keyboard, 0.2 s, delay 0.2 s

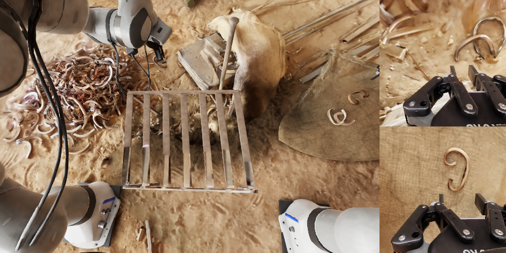R 740 626 383, -16 98 -13, -45 4 89, 59. L -149 633 548, 8 99 11, -21 -9 97, 28. Camera 702, -4 95 32, 100 4 0

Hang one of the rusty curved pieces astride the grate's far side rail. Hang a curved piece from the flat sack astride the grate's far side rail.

L> d1 f1
